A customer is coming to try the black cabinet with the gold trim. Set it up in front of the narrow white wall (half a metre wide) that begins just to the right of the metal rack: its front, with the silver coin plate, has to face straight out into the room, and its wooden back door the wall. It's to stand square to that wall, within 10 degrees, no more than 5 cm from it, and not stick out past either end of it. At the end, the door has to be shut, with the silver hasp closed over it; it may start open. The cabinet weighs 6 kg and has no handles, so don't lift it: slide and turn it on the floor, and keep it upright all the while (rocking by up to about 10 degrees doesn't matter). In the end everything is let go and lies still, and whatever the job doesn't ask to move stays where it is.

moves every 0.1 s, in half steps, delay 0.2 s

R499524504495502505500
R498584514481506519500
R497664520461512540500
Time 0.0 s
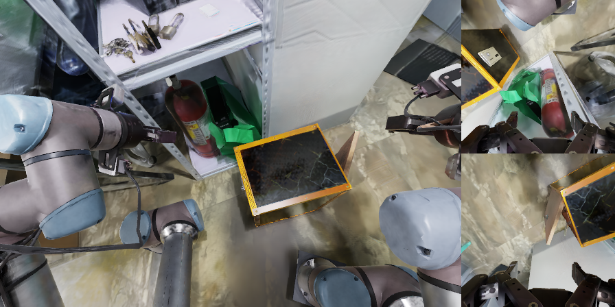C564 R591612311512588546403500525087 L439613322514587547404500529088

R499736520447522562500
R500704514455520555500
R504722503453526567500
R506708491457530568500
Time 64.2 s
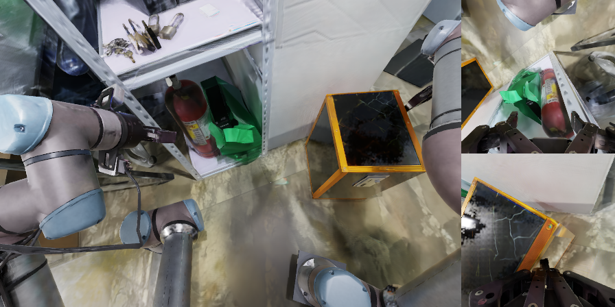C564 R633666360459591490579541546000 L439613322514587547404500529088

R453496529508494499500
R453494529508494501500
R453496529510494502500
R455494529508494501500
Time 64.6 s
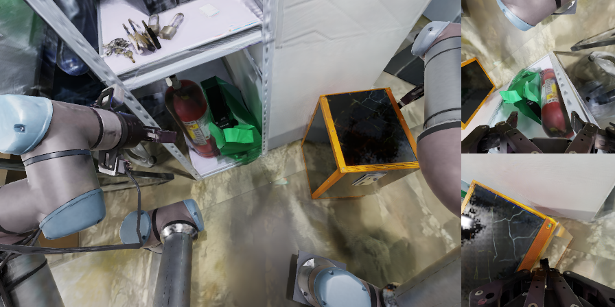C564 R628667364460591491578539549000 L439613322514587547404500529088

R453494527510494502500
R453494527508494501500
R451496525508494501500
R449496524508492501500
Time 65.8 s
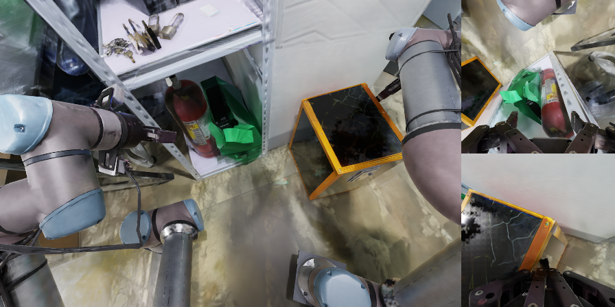C564 R613666373460592497573534559000 L439613322514587547404500529088

R457496513506494503500
R466496509504496503500
R475496504
R482496501
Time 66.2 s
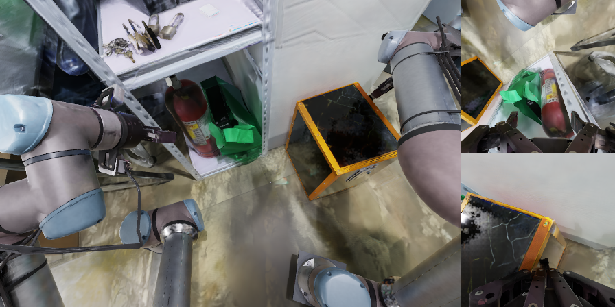C564 R608667375459591499572533562000 L439613322514587547404500529088

R496488501
R507482505
R519474507
R525472510
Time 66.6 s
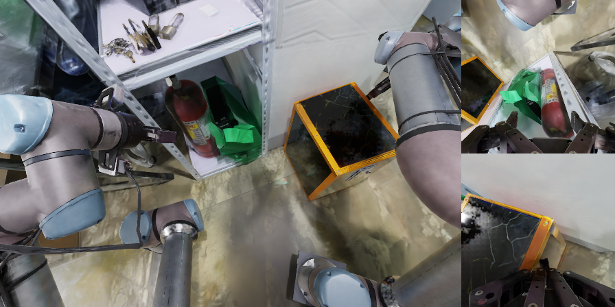C564 R606666376459591499571533562000 L439613322514587547404500529088

R525470508500500500540
R519464505500500500540
R513458504500500500540
R510454502500500500540
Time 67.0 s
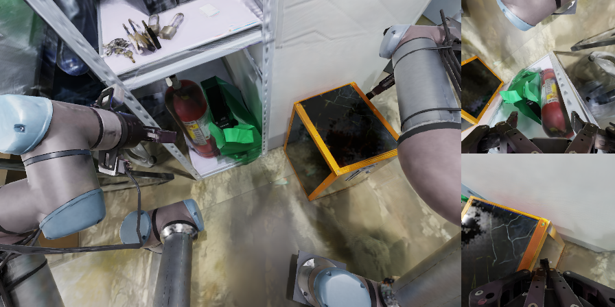C564 R608663377459591499571533562000 L439613322514587547404500529088

R508452501500500500540
R506450501502500500540
R506458501502500500540
R504468501502500500540
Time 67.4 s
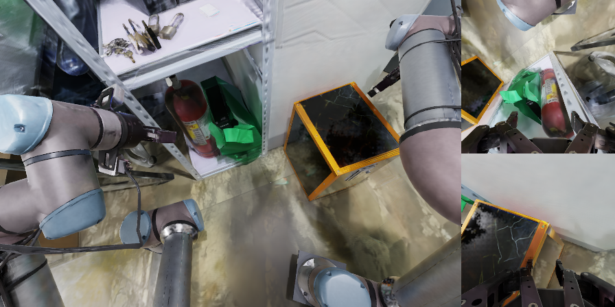C564 R610658377459591499571533563040 L439613322514587547404500529088

R502478500500500500540
R502484500500500500527
R500490500500500500512
R500494500500500500507
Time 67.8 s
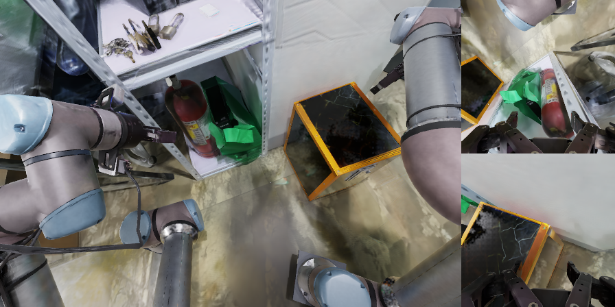C564 R610654377459591499571533563077 L439613322514587547404500529088

hold
hold
hold
hold
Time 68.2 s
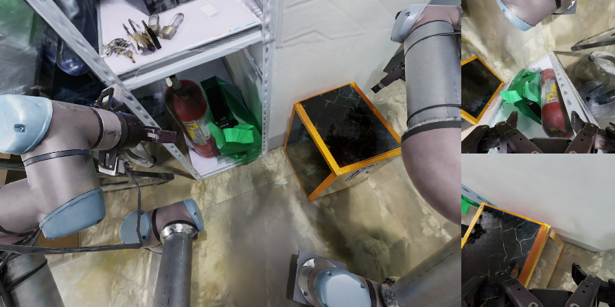C564 R610654377459591499571533563087 L439613322514587547404500529088

hold
R504488490504500499500
R508460465511502496500
R516422426520504489500
R522384378531506485500
R523360332540508478500
R519352296547510475500
R513388334536508479500
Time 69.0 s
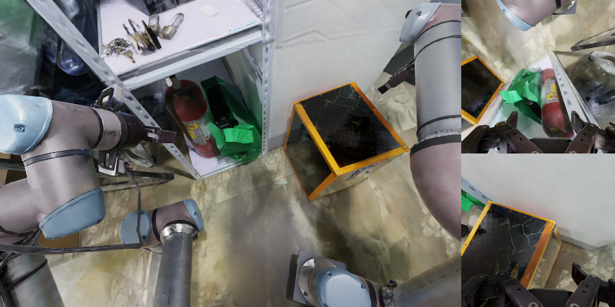C564 R612645370462592506573526564087 L439613322514587547404500529088

R505400322538508478500
R500420328536508477500
R495434333534508479500
R494452361527508482500
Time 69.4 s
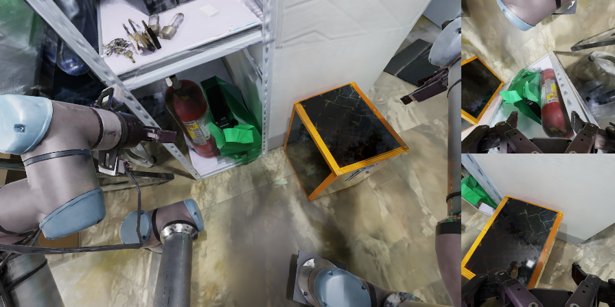C564 R614630348471593523576508564087 L439613322514587547404500529088

R493470404518506489500
R495484441511504492500
R497494469507502497500
R499498484
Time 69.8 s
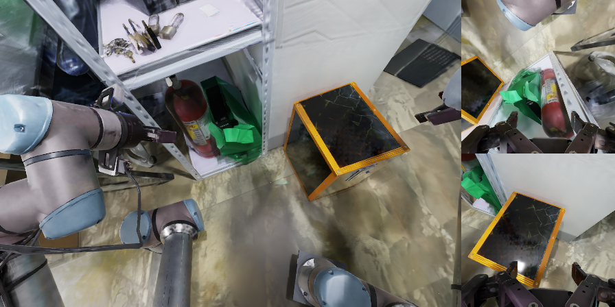C564 R613623331479591535578495562087 L439613322514587547404500529088

R499500492
hold
hold
hold
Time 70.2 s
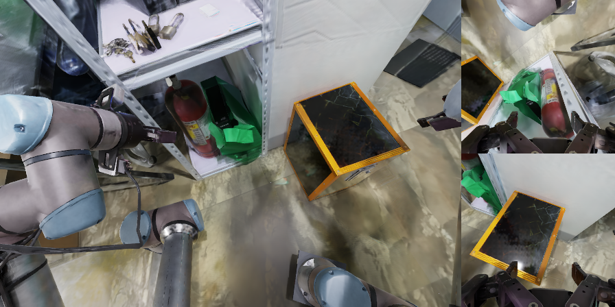C564 R613622328480591537579492561087 L439613322514587547404500529088

hold
hold
hold
hold
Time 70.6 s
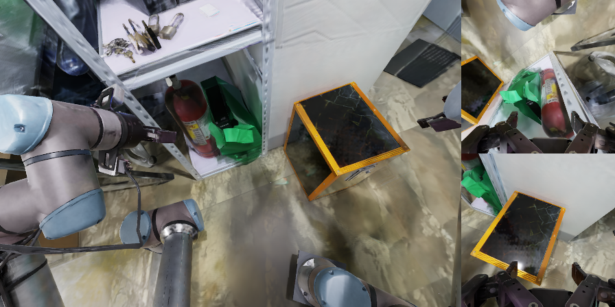C564 R613622328480591537579492561087 L439613322514587547404500529088

hold
hold
hold
hold
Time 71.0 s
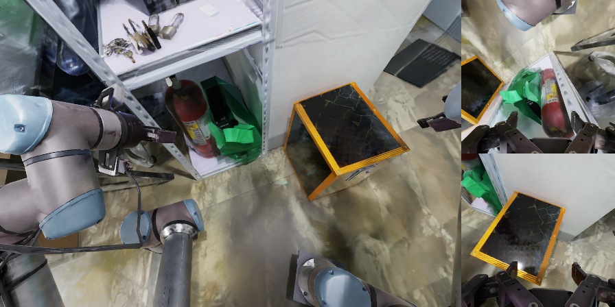C564 R613622328480591537579492561087 L439613322514587547404500529088

hold
hold
hold
hold
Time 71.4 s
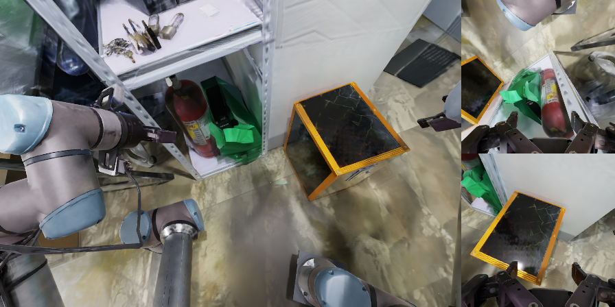C564 R613623328480591537579492561087 L439613322514587547404500529088

hold
hold
hold
hold
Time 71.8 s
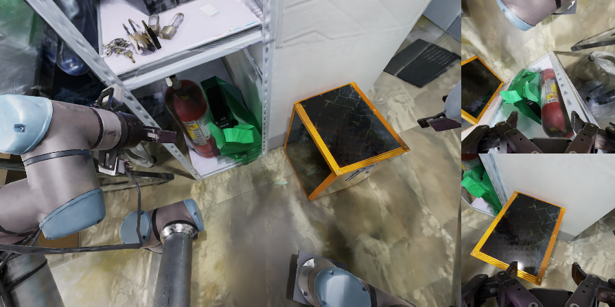C564 R613623328480591537579492561087 L439613322514587547404500529088

done
